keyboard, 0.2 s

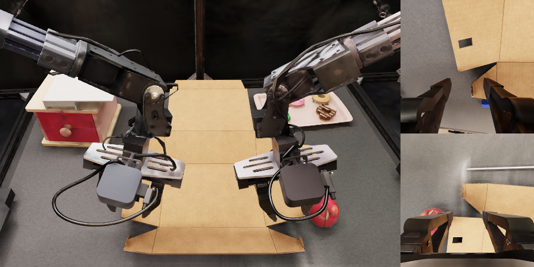R 147 467 306, 20 94 -29, -98 17 -12, 45. L -118 468 312, -22 94 -28, 97 19 -12, 44. Camera 530, 0 69 73, 100 0 0

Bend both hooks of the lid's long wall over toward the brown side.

R> a2 r4 w25 i6 j4 L> a3 r4 w28 i7 l4 z2
